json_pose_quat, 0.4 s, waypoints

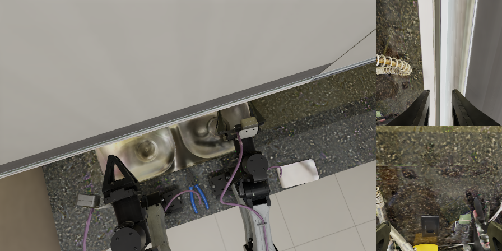R 214 -179 381, 99 -8 7, -8 -100 0, 89. L 149 163 555, 100 3 -4, 4 0 100, 20. Camera 62 14 1226, 17 -5 -98, -31 -95 0
{"right": {"position": [0.214, -0.179, 0.381], "rotation": [0.030, 0.680, -0.028, 0.732], "gripper": 0.089}, "left": {"position": [0.149, 0.163, 0.555], "rotation": [0.484, 0.503, 0.517, 0.496], "gripper": 0.020}}

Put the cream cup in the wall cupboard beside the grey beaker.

{"right": {"rotation": [0.030, 0.679, -0.028, 0.733], "gripper": 0.090}, "left": {"position": [0.149, 0.159, 0.556], "rotation": [0.493, 0.508, 0.508, 0.490]}}
